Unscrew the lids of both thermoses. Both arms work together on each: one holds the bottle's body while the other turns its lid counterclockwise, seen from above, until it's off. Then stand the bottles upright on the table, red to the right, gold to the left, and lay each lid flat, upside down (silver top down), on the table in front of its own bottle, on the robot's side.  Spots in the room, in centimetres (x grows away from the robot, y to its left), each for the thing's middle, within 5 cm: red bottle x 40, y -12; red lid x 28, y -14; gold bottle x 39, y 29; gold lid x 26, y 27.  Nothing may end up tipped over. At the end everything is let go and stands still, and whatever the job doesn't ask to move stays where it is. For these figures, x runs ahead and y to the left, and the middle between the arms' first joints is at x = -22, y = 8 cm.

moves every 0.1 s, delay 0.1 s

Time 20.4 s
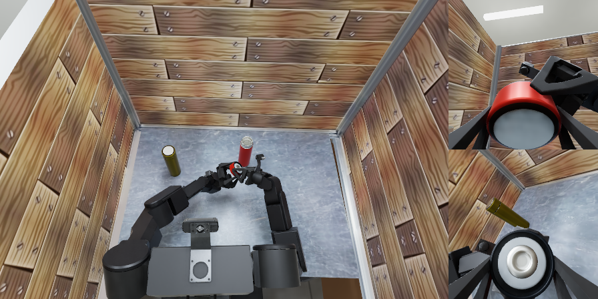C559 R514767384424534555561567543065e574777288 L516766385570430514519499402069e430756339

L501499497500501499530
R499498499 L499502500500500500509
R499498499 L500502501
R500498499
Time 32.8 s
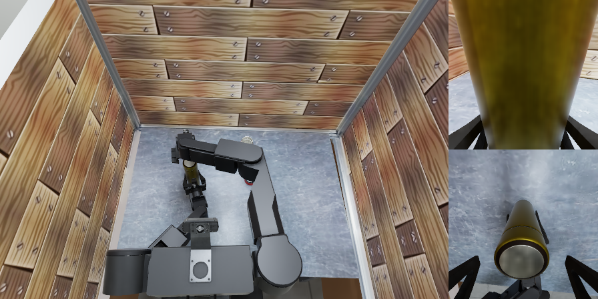C559 R460768394499600500599501514099e523701364 L459803398474501596596500526065e427784298

R499515498
R500510498e497502500
R499508498e497500500
R500505498
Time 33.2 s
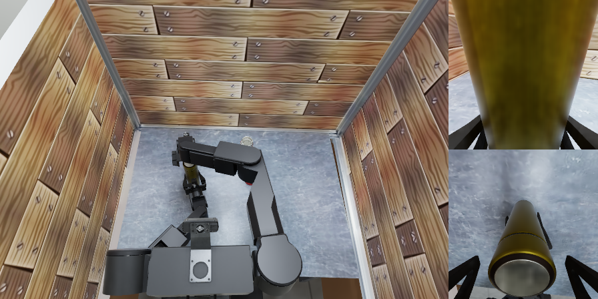C559 R460774393499600499599501513099e522704363 L459803398474501596596500526065e427784298

R499501501501500500460
R499501501501500500460
R499502499500500500460
R499502499500500500460
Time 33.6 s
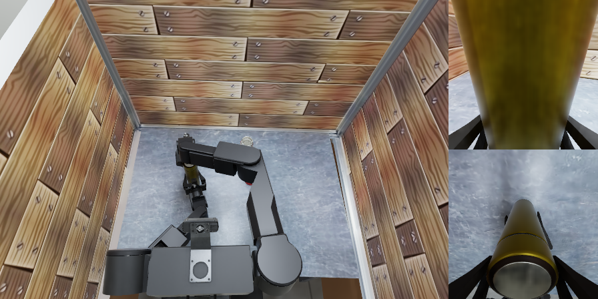C559 R460775393500600499599500514067e522704363 L459803398474501596596500526065e427784298

R499501500500500500460
R499501500500500500460
R500500500500479500490
R500500500500458500490
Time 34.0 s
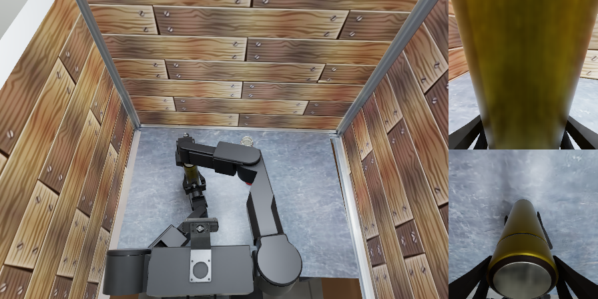C559 R459775393499600499598501520067e522703363 L458803398473501596596501527065e426783298

R505499500501452499490 L505498500
R505499498501452499490 L507498499
R506500499501453499490 L506498499
R506500500500453498490 L505499499
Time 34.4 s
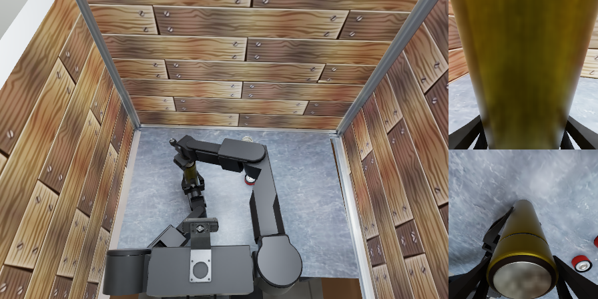C559 R459775393498600500561501579067e526699364 L457803398473501596596501527065e426783298

R504501501500453498490 L503500499
R503501502501454499490
R500501502501454499490
R500501501500454499490
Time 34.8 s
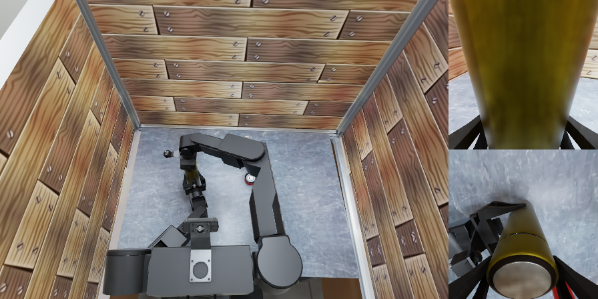C559 R460775393499600500492500600067e524695364 L459803397474501596596500526065e426784298

R500494502500475499490e489501499 L498500501
R500487503500497499490e501500500 L498499501
R499484501 L498499501
R499481500 L499502500
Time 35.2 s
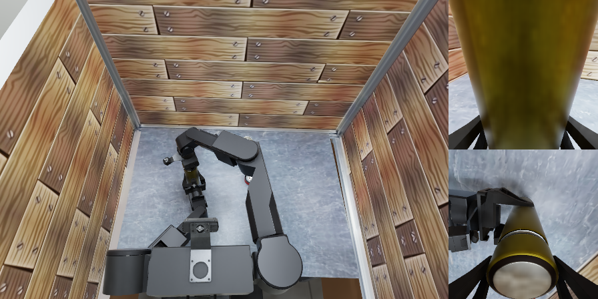C559 R460772393502600500460501592067e519694363 L458802398473500596596500527065e426784298

R499481500 L499503500
R499481500 L499503500
R499487499 L499503500
R499492499 L499503499
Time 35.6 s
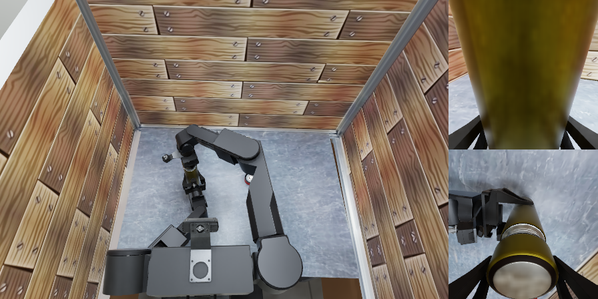C559 R460768393502600500461501592067e520691363 L458802398473500596596500527065e426784298

R499494499 L499503499
R499494499 L499503500
R499495499 L499502500
R500498500
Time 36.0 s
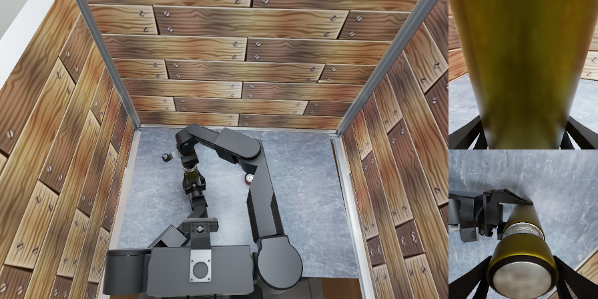C559 R460767393501600499461501592067e521691363 L459802398474500596596500526065e426784298

R502499502
R502500502
R502500502
R502500502
R502500502
R501500501
hold
R501491500
R500482501
R500477500500500504490 L491500508
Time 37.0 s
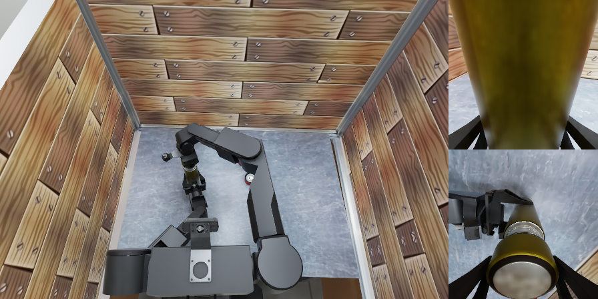C559 R460766393501600499461501592067e521690363 L458802398474501596596500526065e426784298

R500478498500500508490 L481499516500499500490
R503489495498500510490 L470497524
R503498495498500510490 L462498527501497501490
R501503495498500510490 L462500526500497501490
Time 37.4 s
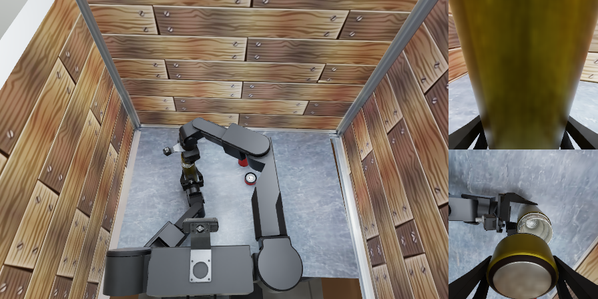C559 R461757394490599499463497593067e529686363 L454802404475501597597499525065e424782301

R501505493497500510490 L465501525500497501490
R502509492497501509490 L465500525500497501490
R502511491497500509490 L464499526500497501490
R501509491497500511490 L463499525500497501490
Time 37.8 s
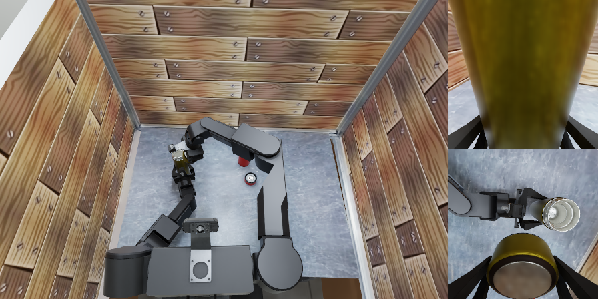C559 R462756394477597498465494593067e536687364 L444802412473501596596499527065e419779306

R501508491496500511490 L462500525500497501490
R503508492497500509490 L466500522
R502509492497501511490e522524497 L469503518500497502490
R501508491496501514490 L473506516
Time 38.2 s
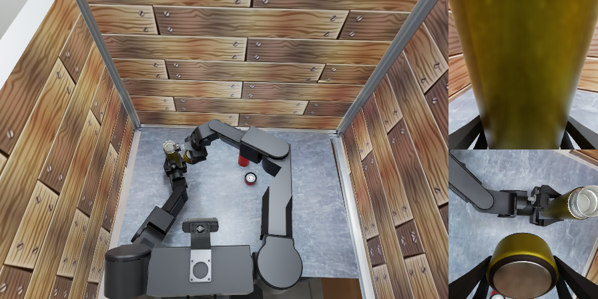C559 R463756393462592496467490594067e545693363 L432801422472500596596499528065e415775313

R503510490495501515490 L482510509
R504509492496501514490 L487511503
R503507491496501515490 L493512499
R503507491496501515490 L495511500
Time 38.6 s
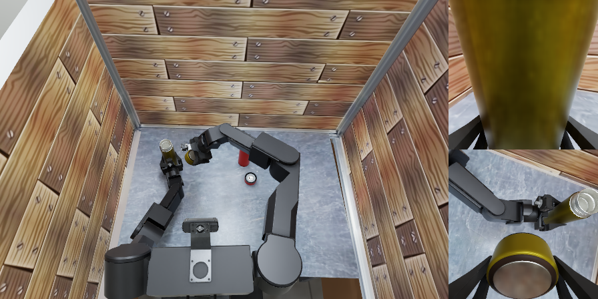C559 R464757392443582493472488595067e555701362 L427804425471499596596501529065e414773316

R503508491496501514490 L496506501
R503508492497501514490 L498503501
R502508491497501515490 L500503499499499498536
R503508491496501515490 L500502499499499498536
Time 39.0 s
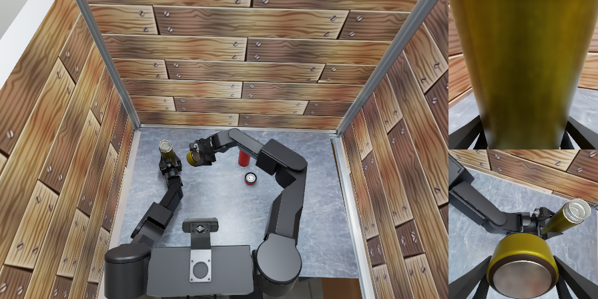C559 R465757391428569492476485596067e562708359 L425805426471499596596502530065e414773317

R504509492496501514490 L500502499499499499532
R503507493496501514490e512531487 L501502499499499499511
R503507492496501515490e511532486 L505500487
R503508493495502516490 L508497474
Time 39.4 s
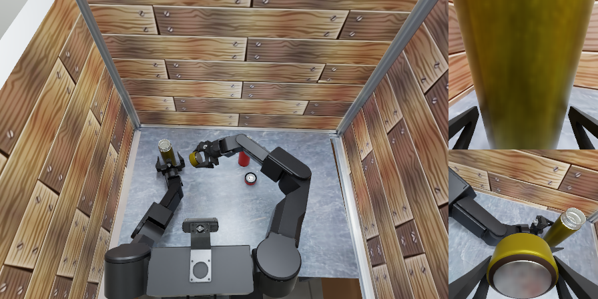C559 R467758390414550491481484597067e569718355 L425806425469500595595501531100e415774315

R505510494496502512490 L513495464
R504509495497502509490 L511496460500502499500
R502509495497501509490 L509491462
R500508496498500506490 L505491477
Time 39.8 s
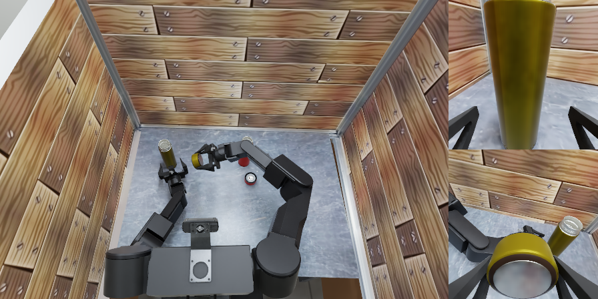C559 R468758389406533491486485598067e572726351 L430804413469502595595499531100e413778306

R502509496497501507490 L511487481498504495500
R503508497497502510490 L513482478494506491500
R504512497496502508490 L513478477498506493500e488505476
R505515497496502509490 L514479478497506491500e491504478
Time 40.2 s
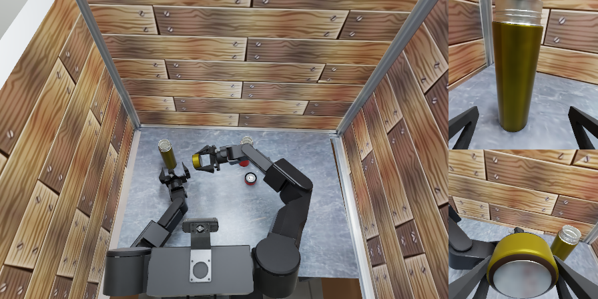C559 R468758387403521491488485598067e573730349 L435799405474509596596492527100e410780298

R504511498497502513490 L516480479492507486500
R504514497495503514490 L518470479494508484500
R504516497495503513490 L515467479494508485500
R503514497496502513490 L516471477493508485500
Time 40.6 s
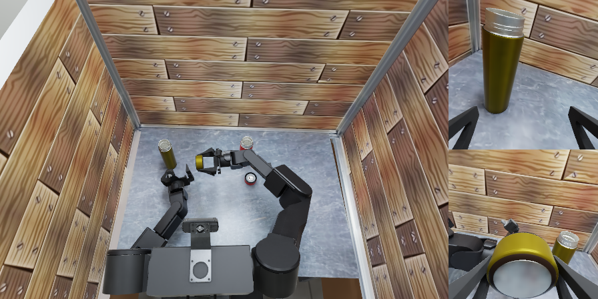C559 R470759387400502493492486599067e573737345 L443792398487524596595476519100e407781293

R503513497496503514490 L517471477494508485500
R502513497496503514490e491525488 L517472478493507485500
R499514494495501514490 L516472478493507485500
R498512496495501515490 L515470479494507485500
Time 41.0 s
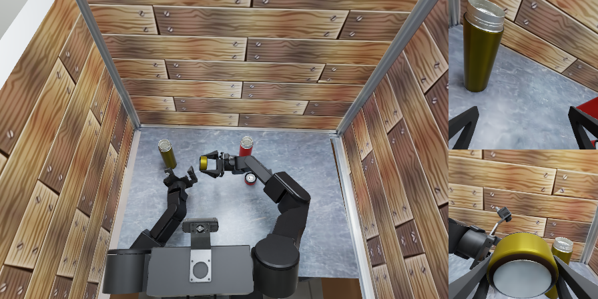C559 R474761387402482496498488599067e572743342 L452782390504537593589457513100e405781291

R499513496496502514490 L515471478493507485500
R501514496495502514490 L516472479493507485500
R500515495495502514490 L517470480494507485500e509503500
R499514496495502512490 L516470483494507486500e512503502
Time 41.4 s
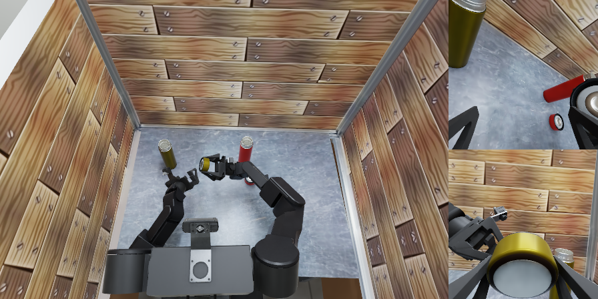C559 R475762386408460499502493600067e568749340 L458774382523546586579440511100e405781291

R498513496496501510490 L515472486496505487500
R498512496497501508490 L511477489497504489500
R497511497497501506490 L509483490497504491500
R497511495497501504490 L507486493498502494500
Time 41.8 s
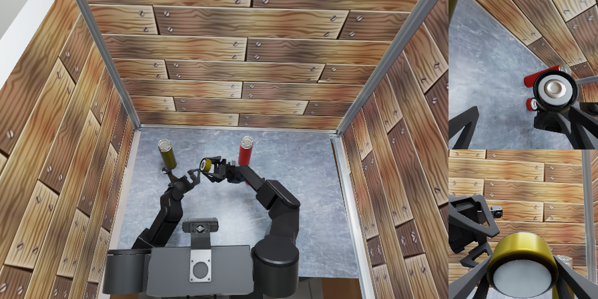C559 R476764386415448502504496600067e565752339 L464765376537548580569429511100e409782292

R497510495497501503490 L506488494498502495500
R497508495497500504490 L506489494499502496500
R496508496498500503490 L504492495499502497500
R495508496498500502490 L504494496499502497500
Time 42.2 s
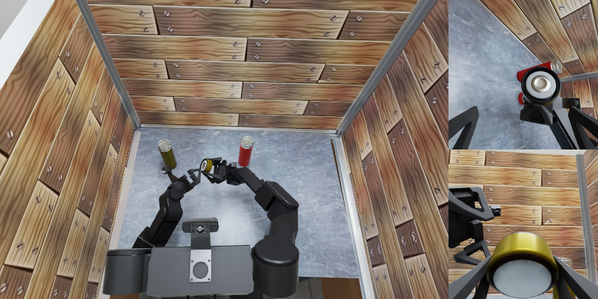C559 R477764386417444503505498600067e564753338 L467762374542548577565425512100e411782293

R496508495498500502490 L504493496499502496500
R497508495498500503490 L504493496499501496500
R496509495498500503490 L503493496499501497500
R495509495 L503495497
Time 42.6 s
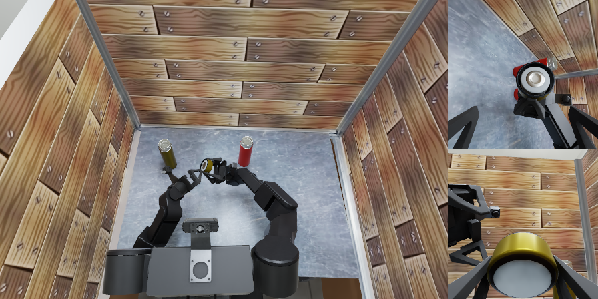C559 R477764386419441503506498600067e563754338 L468760373545548575562422512100e411782294

R495509495 L501496499
R496509495 L501498499
R496508495 L501498499
R496506495 L501498499
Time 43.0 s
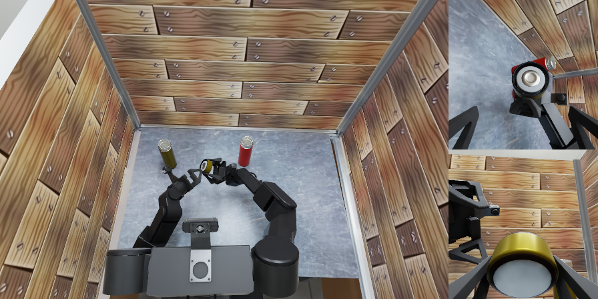C559 R477765386420440504506499600067e562754338 L468759373546547575561422512100e412782295

R498503497 L501498499
hold
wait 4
L506505507
L512510514
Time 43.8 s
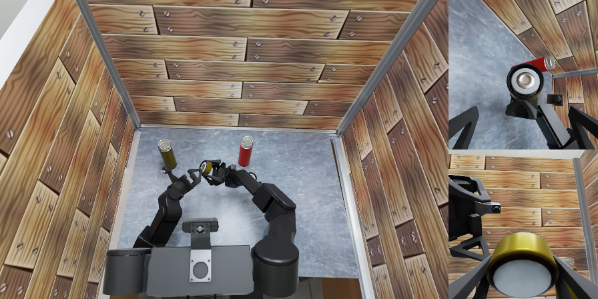C559 R476766385420440505506500600067e561755338 L469759373547546575561421511100e412782295

L516518522
L516522525
L515523526497499501500
L515522525
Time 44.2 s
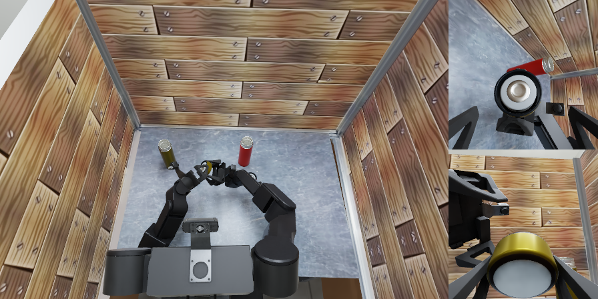C559 R476767385420440505506500600067e561755338 L476762380548545575560421509100e418783297

L510519520
L506516515
L502511508
L499507504
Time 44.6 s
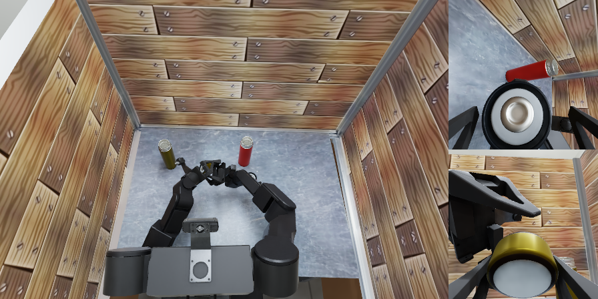C559 R476767385420440505506500600067e561755338 L480767387548546575560421510100e422783299

L498504502500499500460
L498504502500499500460
L499505500499499500460
L502502499499500500460
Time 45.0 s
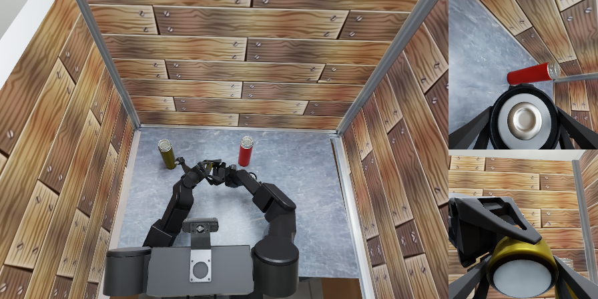C559 R476766385420440505506500600067e561755338 L479768388546546576560421511066e423783300

L501502499500500500460
L501501499500500500460
R499500500500500500534 L500502499
R500500500500500500534
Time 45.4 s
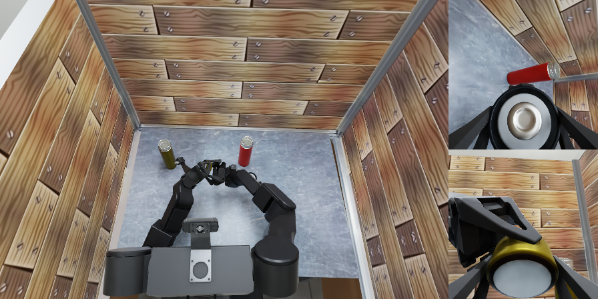C559 R476766385420440505506500600067e561755337 L479768388546546576560421511066e423783299

R500500500500500500530
R500500500500500500510
hold
hold
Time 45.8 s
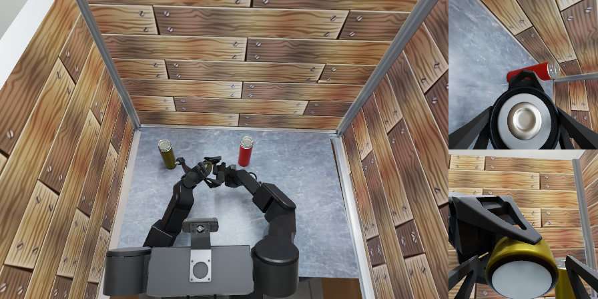C559 R476766385420440505506500600099e561755338 L480768388547546575560421512066e423783299

hold
R509506500 L487499501500500503490
R518513499 L475498503500499506490
R523520500 L466507505501497512490
R524521500 L468513507503496515490
R523519501498501497500 L479515504502498512490
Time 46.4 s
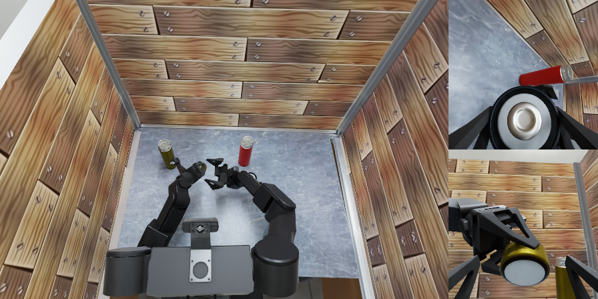C559 R480769384422438503505499600099e561755337 L471772388540552576567428515066e417781300

R518516502498501497500e505503494 L479522503500498513490
R514512501e503504495 L474526503499497516490
R513506504499503501500 L476526502498497514490
R508503504 L477525502499497514490
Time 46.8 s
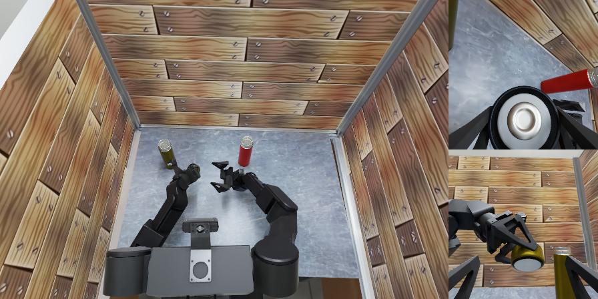C559 R486775383420440503504500600099e563756336 L463779389527558577579441517066e410780300

R505501503 L475526502500497515490
R504501503 L476526501499497514490
R504500502 L474528501498497514490
R504500502 L475527502499497515490
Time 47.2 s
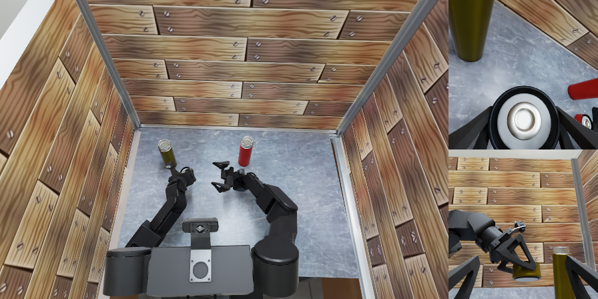C559 R486775384420440504504500600099e563756336 L454789390512562577587456521066e405778299

R504500502 L475525502499497514490e493498497
R503500502 L475527501498497514490
R502500502 L473529502499496515490
R502500502 L475526502499497514490
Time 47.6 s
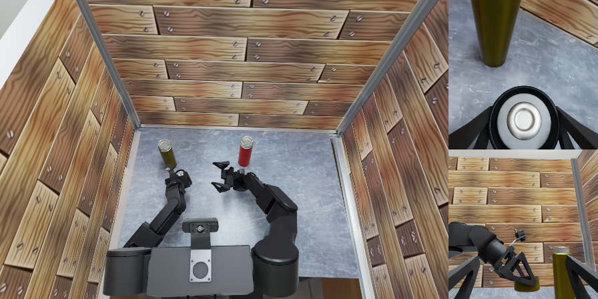C559 R486775384420440504505500600099e563756336 L446798391497563577593474526066e403778298

R502500501 L474528501498497514490
Re500504496 L473528501499497515490
Re500505496 L475527501498497513490
L480531500498497510490
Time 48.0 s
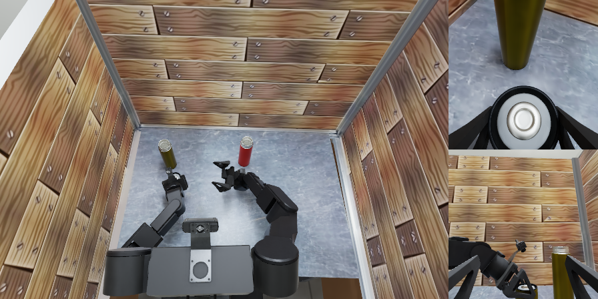C559 R487775384420441503505499600099e563756336 L437808391482563576595491530066e402777298

R498502498 L486535501499498507490
R498501499 L492527498498499504490
L498521497
L500514501
